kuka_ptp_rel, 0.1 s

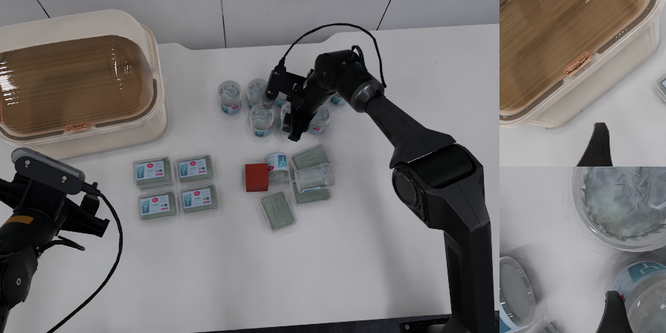R joints 18 140 -115 11 59 -54, 482 -101 54, 8 25 -96, 92 -39 -2, 49. L joints -3 59 -37 -1 25 32, 300 293 259, 73 -3 -68, -39 -84 -37, 65. Camera 85 28 845, 34 -3 -94, -9 -100 0

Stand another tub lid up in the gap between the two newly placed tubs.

R: PTP_REL {A1 -0.03, A2 0.26, A3 -0.07, A4 0.03, A5 -0.18, A6 -0.08}
R: GRIP(42.7)
L: GRIP(66.1)
